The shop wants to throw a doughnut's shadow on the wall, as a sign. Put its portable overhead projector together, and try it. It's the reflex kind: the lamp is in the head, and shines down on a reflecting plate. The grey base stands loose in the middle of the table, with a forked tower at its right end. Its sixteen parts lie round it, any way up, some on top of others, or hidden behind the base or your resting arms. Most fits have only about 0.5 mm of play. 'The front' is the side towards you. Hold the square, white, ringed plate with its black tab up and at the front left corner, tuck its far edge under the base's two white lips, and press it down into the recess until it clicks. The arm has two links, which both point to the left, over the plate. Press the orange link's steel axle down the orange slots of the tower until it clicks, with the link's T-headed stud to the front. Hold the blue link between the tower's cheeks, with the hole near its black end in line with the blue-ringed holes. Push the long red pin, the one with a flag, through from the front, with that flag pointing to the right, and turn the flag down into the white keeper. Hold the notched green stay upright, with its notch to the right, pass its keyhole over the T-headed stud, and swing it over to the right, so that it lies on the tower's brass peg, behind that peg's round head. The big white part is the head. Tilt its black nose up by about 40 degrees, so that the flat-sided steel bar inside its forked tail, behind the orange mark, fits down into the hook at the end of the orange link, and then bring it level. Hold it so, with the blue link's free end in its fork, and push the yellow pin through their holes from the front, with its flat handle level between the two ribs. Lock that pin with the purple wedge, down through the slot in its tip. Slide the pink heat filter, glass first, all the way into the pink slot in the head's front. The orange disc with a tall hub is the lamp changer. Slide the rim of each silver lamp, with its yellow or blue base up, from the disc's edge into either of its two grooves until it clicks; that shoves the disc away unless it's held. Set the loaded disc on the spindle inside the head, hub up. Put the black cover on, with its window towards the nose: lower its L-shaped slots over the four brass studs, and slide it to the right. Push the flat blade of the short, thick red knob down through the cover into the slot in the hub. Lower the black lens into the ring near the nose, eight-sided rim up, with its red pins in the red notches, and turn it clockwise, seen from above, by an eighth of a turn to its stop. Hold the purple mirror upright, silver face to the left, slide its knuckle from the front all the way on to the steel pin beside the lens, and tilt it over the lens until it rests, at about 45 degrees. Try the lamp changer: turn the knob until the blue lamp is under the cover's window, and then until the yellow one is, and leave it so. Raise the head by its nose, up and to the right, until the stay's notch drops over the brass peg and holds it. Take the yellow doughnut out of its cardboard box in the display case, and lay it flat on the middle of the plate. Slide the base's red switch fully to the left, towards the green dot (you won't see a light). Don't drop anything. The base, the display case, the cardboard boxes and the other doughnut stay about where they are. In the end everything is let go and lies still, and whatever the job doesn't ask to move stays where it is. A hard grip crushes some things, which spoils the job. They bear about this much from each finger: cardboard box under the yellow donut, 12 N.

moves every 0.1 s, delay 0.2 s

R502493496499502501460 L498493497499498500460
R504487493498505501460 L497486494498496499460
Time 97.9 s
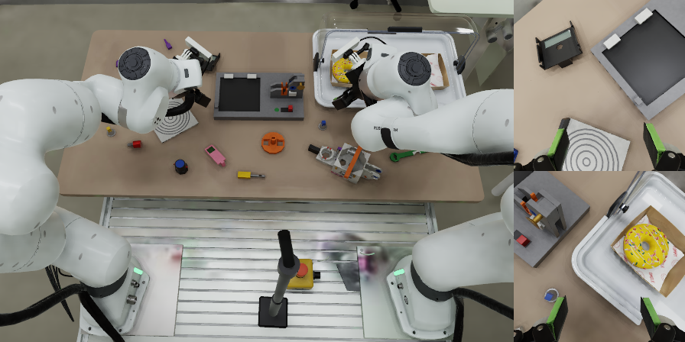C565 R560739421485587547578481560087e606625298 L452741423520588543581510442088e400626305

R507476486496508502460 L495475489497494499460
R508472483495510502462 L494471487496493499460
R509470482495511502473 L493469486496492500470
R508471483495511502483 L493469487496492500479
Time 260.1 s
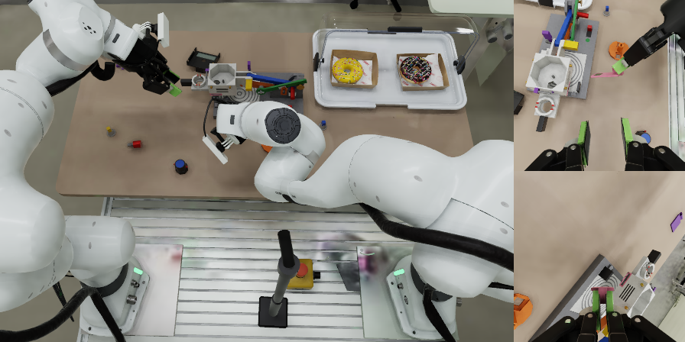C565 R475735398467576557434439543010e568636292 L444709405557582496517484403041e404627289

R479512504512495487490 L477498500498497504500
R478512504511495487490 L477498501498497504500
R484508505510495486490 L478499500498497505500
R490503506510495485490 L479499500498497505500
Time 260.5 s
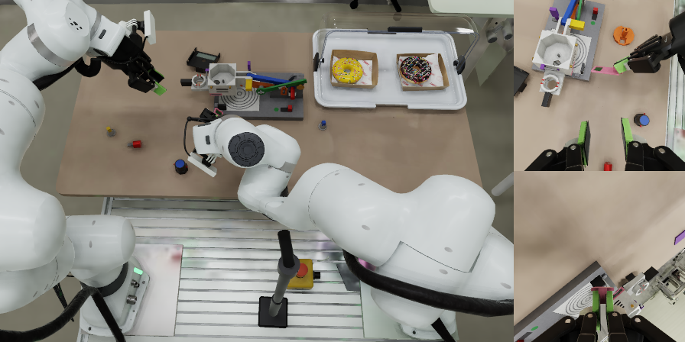C565 R467741399477571566419449528010e556647284 L435709405552585497522483404041e404627289

R496500506510495485490 L480499500499497504500
R496501505510495486490 L480499500499497503500
R497500505509496486490 L483499500499498503500
R498499505508496487490 L486499500499498503500
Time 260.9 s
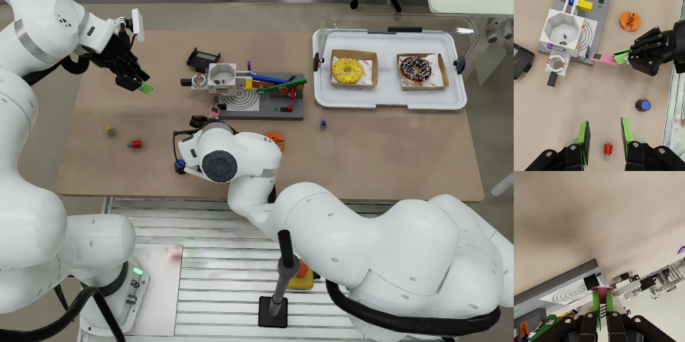C565 R465743401487567573408464516010e549655279 L427709406548588497526483405041e404627289

R498498503506497491490 L490499501499499503500
R498499503505498492490 L491500500499499502500
R499499503505498491490 L492500501499499502500
R497499502505498491490 L491500501
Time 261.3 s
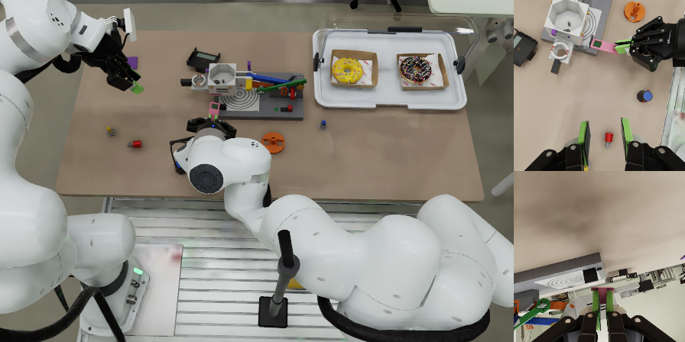C565 R466743403495560580402481508010e545660276 L422708406545589497528483406041e404627289

R500500500500500500490 L500500500500500500500
R500500500500500500490 L500500500
R494497492
R494498491 L498500501
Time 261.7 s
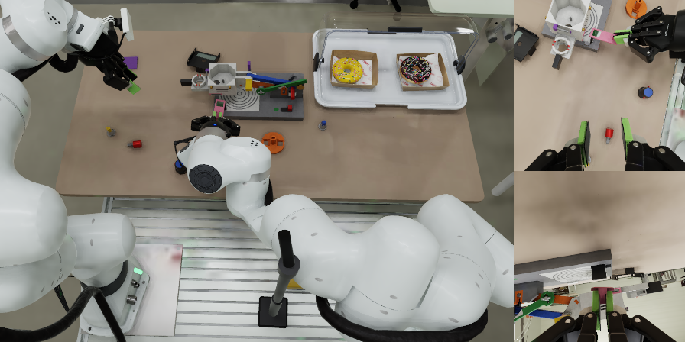C565 R469743405498560580401487507010e545661276 L421709406545590497529483406041e404627289

R499498496
R498499498
R498499498
R496499499503499496490
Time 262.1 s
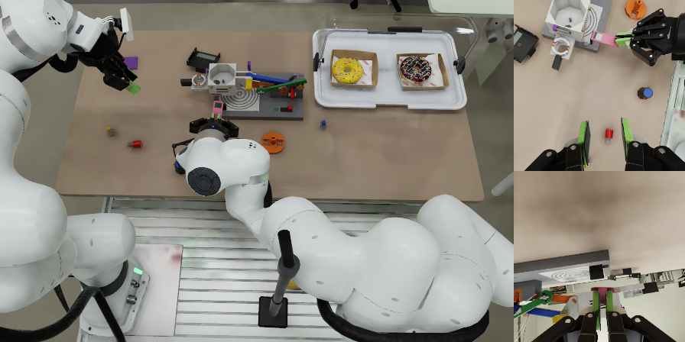C565 R468743404498559580401488506010e545661275 L421709406545589497529483406041e404627289

R494498500506498492490
R490498501508498490490
R500500500500500500490
R500500500500500500490
R496500498
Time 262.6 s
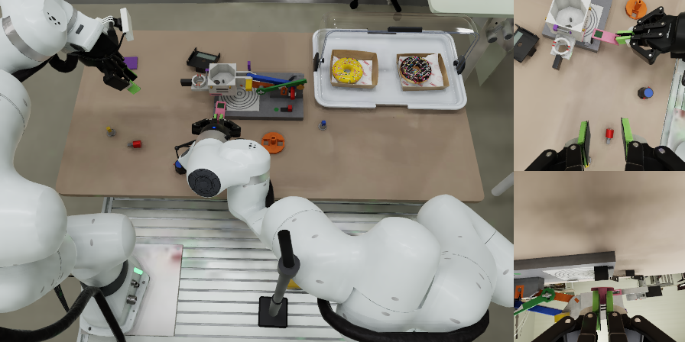C565 R471744404500559580401491506010e545661276 L421709406545589498529483406041e404627289

R500503499
R499499501
R497500499
hold
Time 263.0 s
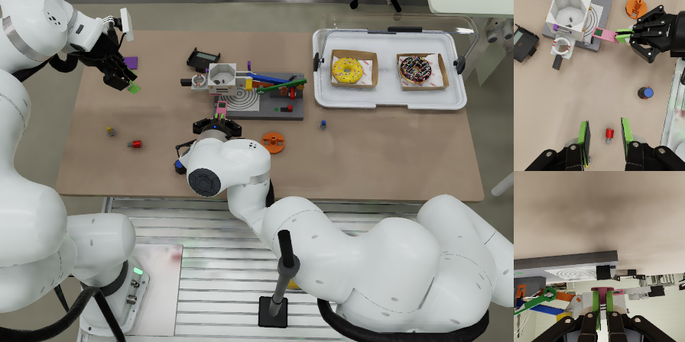C565 R470744404500559581400493505010e545661276 L421709406545589498529483406041e404627289

hold
Re504489511
Re508479522
Re511472531
R500498502e511475531
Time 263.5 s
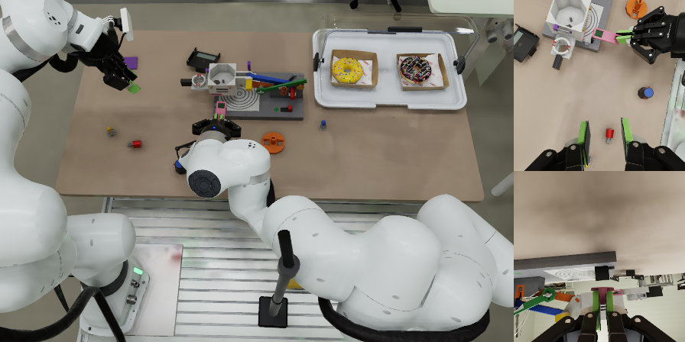C565 R470744404500559581400493505010e546659277 L421709406545589498529483406041e404627289

R499501499e511479530
R498500497e514477534
R498494501e518474541
R498492503e519475543
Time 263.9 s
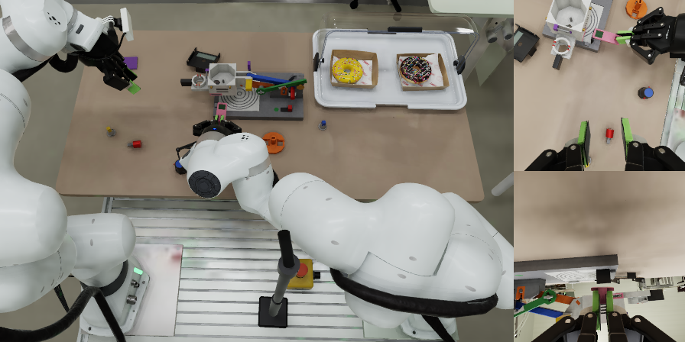C565 R470746403501559581400495505010e550651288 L421709406545589498529483406041e404627289

R498494501e518480541
R496493499
R496489501
R497490501
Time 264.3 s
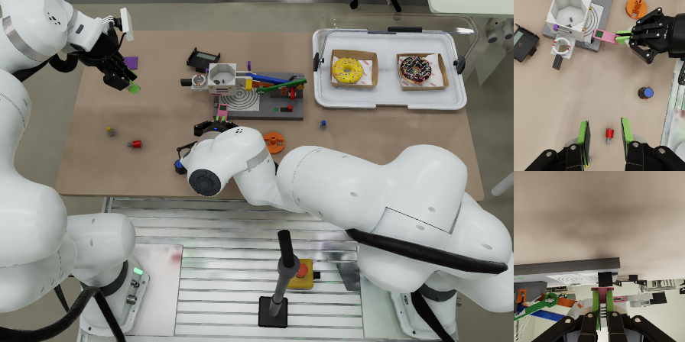C565 R470746404501560580400494506010e554645298 L421709406545589498529483406041e404627289

R498493500
R499495501
R499497501
hold
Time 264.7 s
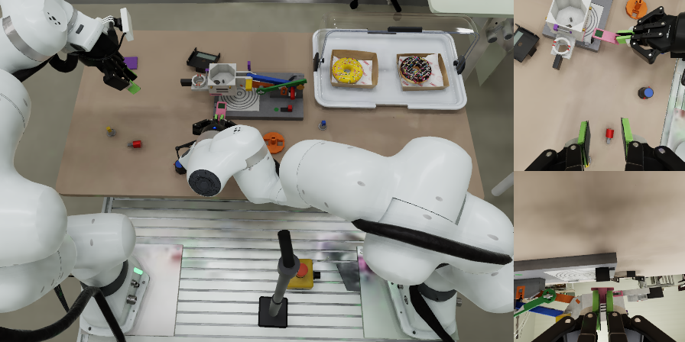C565 R470744404500559581400493505010e556644301 L421709406545589498529483406041e404627289

hold
hold
hold
hold
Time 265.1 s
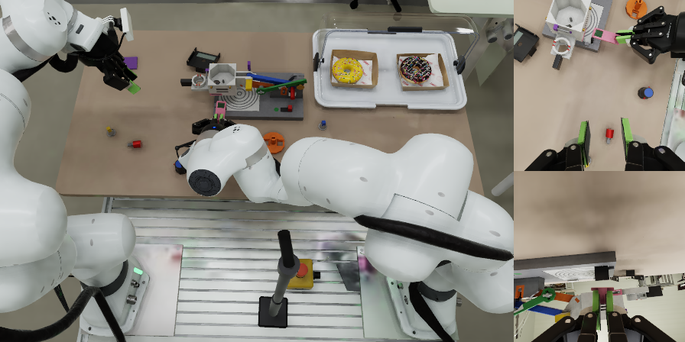C565 R470744404500559581400493505010e556643302 L421709406545589498529483406041e404627289

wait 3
R496499501502499498490
R494498501504499496490
R491498502505499495490
R491499501504499496490
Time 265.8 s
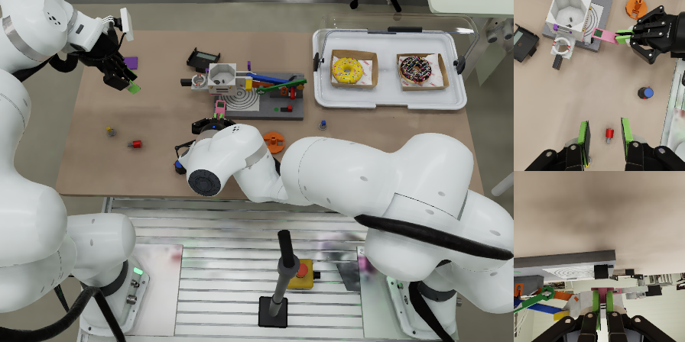C565 R469744404500558582400495504010e556644301 L421709406545589498529483406041e404627289

R492498502503499496490
R493498502503499496490
R495499501502500497490
R498501500
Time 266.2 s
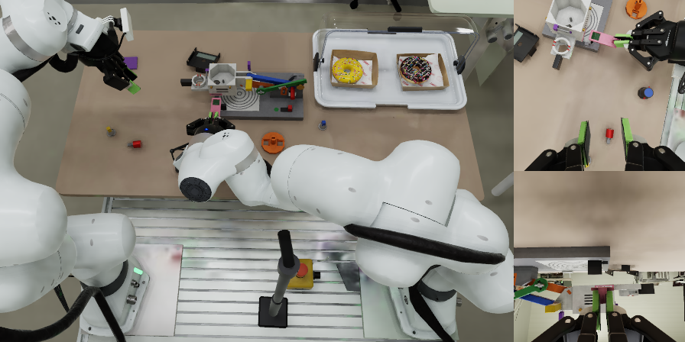C565 R466743405502553585400501502010e552647300 L421709406545589498529483406041e404627289

hold
hold
hold
hold
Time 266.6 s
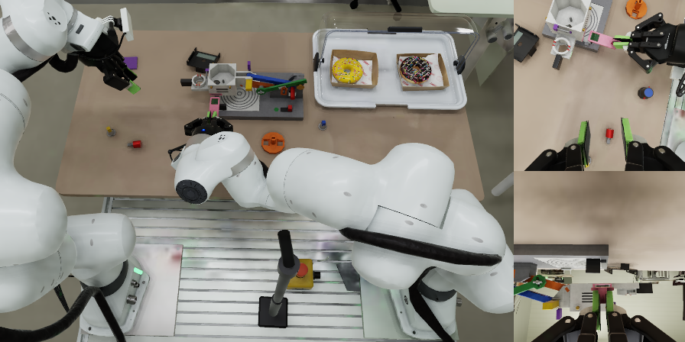C565 R465743405503552586400502502010e551648300 L421709406545589498529483406041e404627289

R500501503
R501502506501500500490
R501502508
R499501508
R498499507
